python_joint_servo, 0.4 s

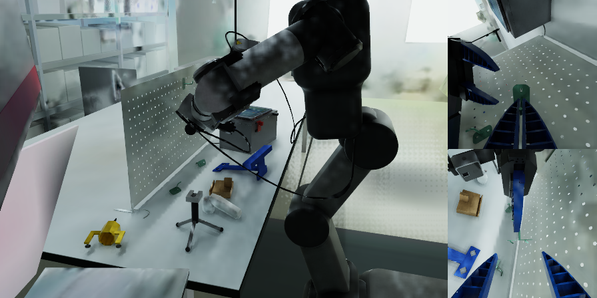R joints -24 -53 8 -94 79 -72 -11, 410 -157 242, 19 80 -57, 87 13 48, 58. L joints -56 48 -77 -95 -155 9 -11, 411 -85 216, 31 -91 -29, 26 37 -89, 3. Camera -49 1175 575, 27 -90 -34, -96 -29 0
right.servo_j([-0.419, -0.918, 0.132, -1.641, 1.378, -1.256, -0.186])
right.gripper.move(0.058)
left.servo_j([-0.983, 0.845, -1.347, -1.651, -2.711, 0.155, -0.192])
left.gripper.move(0.003)

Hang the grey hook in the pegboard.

right.servo_j([-0.227, -0.878, 0.024, -1.672, 1.156, -1.133, -0.107])
left.servo_j([-0.812, 0.836, -1.265, -1.574, -2.572, 0.393, -0.330])
left.gripper.move(0.000)
